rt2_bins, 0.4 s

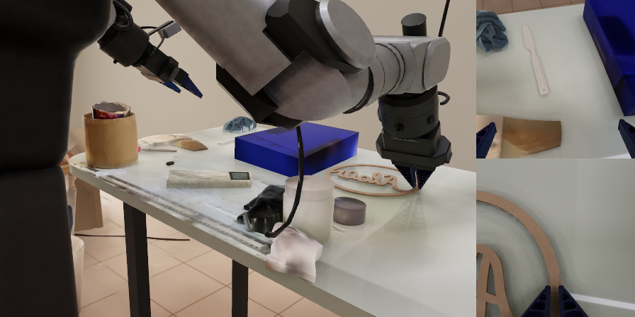R 581 -298 15, 61 11 -79, 18 -98 0, 9. L 443 214 149, 81 -12 -57, -15 -99 0, 103. Camera -214 -641 283, 67 69 -27, 72 -69 1

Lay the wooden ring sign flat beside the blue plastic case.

0 129 128 125 128 128 128 255 128 128 128 128 128 128 0
